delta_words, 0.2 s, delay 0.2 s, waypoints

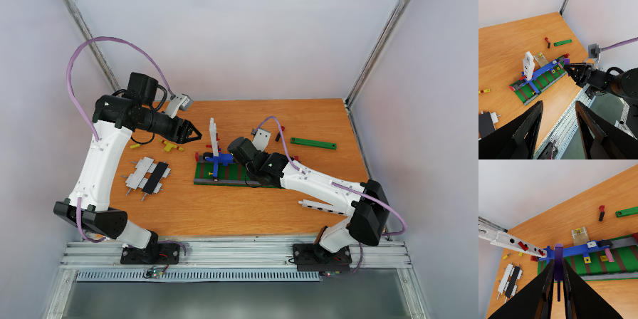R 26 716 479, -13 58 80, 91 39 -13, 9. L -138 588 449, 67 70 24, 66 -41 -63, 47. Camera 944, 0 85 52, 100 0 0

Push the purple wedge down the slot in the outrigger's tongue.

R right 12 down 4 near 36 tipaway 4 ccw 1 tipleft 4 close 9 L right 60 down 10 away 10 tipnear 10 cw 11 tipright 5 open 1
